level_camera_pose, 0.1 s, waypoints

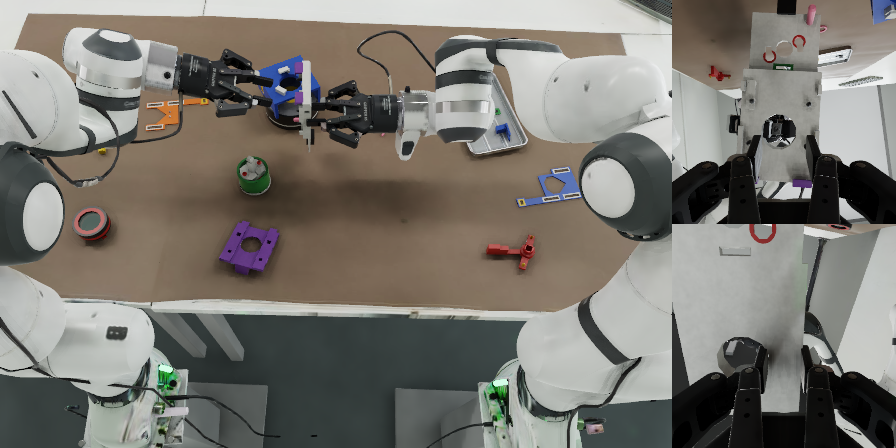R -31 809 635, -100 -2 -4, 4 19 -98, 30. L -119 791 673, 94 34 3, 1 -11 99, 42. Camera 1031, 2 90 44, 100 -2 0
R492702409400498496504519402030 L470698418594534503501489599042

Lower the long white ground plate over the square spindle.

R497703408401491496504506400000 L477700424597524504497494600041
